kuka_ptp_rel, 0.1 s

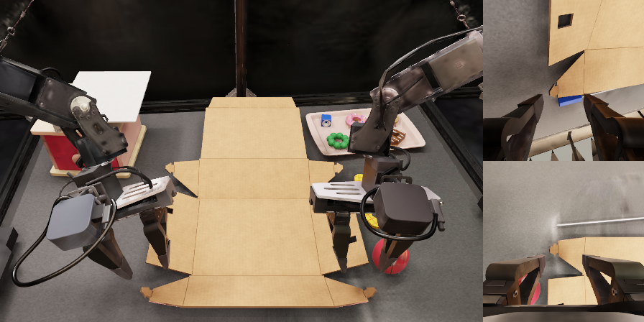R joints -9 6 32 33 55 -114, -42 -127 75, -45 7 -89, 9 100 4, 46. L joints 17 -5 47 -43 48 139, -19 159 70, -45 -28 -85, 5 -96 29, 46. Camera -314 55 530, 73 -6 -69, -8 -100 0

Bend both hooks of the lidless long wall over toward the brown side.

R: PTP_REL {A1 0.23, A2 -1.90, A3 3.56, A4 3.56, A5 -4.60, A6 -3.23}
R: GRIP(46.5)
L: PTP_REL {A1 -0.50, A2 0.79, A3 0.49, A4 -1.90, A5 -1.53, A6 1.63}
L: GRIP(45.6)
